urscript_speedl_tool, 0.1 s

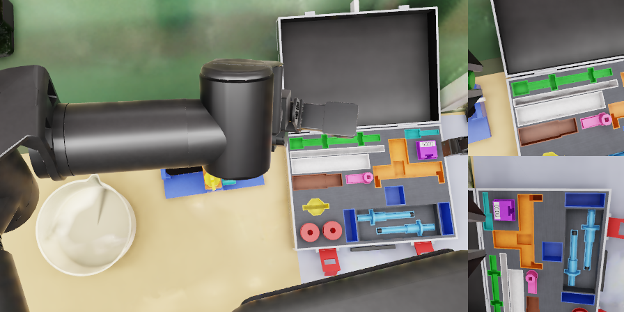R 381 723 128, -27 96 2, -96 -26 -12, 28. L 79 745 167, 23 97 9, -11 12 -99, 18. Camera 904, 0 99 15, 100 0 0

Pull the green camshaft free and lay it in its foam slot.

speedl(in_tool([0.004, 0.092, -0.118, -0.60, -0.17, -0.04]), a=5) # right
rq_move(191) # right
speedl(in_tool([0.011, -0.004, -0.047, 0.15, -0.03, 0.56]), a=5) # left
rq_move(255) # left
